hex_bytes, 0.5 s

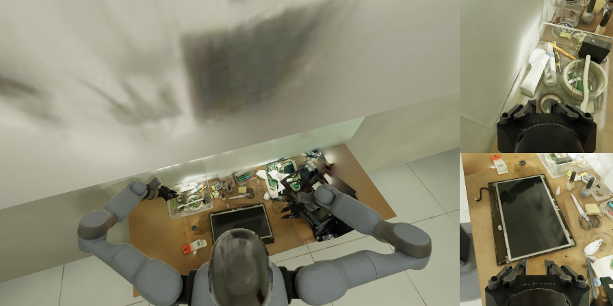R 250 1247 469, -53 85 3, 6 1 100, 29. L -345 1337 637, 48 82 33, 57 0 -82, 22. Camera 1389, -2 82 57, 100 2 0

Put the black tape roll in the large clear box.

8038007FD800800800B44A078EA40F7FF7F97F8C5A
